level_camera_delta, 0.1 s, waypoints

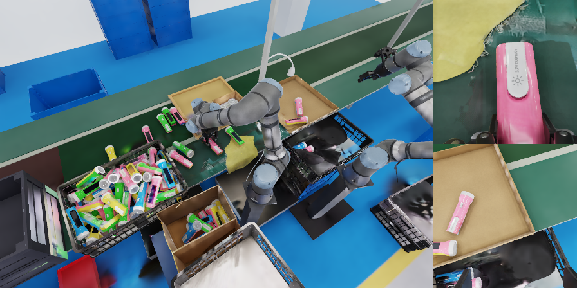R 841 771 1008, -8 88 47, 98 -2 19, 87. L -28 1164 842, 29 88 -38, -79 0 -61, 42. Camera 1186, 0 81 59, 100 0 0

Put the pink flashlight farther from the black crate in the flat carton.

R500500500500500500501 L494449518500501500460
